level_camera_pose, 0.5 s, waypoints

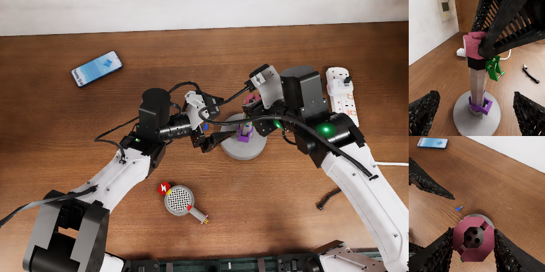R 107 669 330, -41 71 57, 82 1 58, 40. L 41 709 316, 92 26 31, 32 0 -95, 88. Camera 906, -1 94 35, 100 1 0
R527667333459571557582501558040 L510677329592526531532500405088

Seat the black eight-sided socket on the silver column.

R526669333459573555581502558026
